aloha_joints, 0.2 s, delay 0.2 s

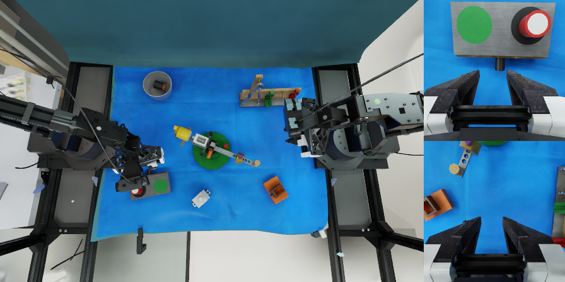R joints 3 -32 39 0 63 0, -13 -211 202, -1 34 -94, 100 5 0, 28. L joints -10 -14 50 -24 48 83, -102 231 73, -31 -9 -95, -22 97 -2, 36. Camera -167 21 772, 23 -2 -97, 0 -100 2
[-0.171, -0.237, 0.877, -0.411, 0.840, 1.441, 0.57, 0.052, -0.562, 0.681, -0.004, 1.093, 0.006, 0.44]

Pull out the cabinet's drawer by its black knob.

[-0.184, -0.230, 0.904, -0.435, 0.822, 1.477, 0.56, 0.052, -0.562, 0.681, -0.004, 1.093, 0.006, 0.44]
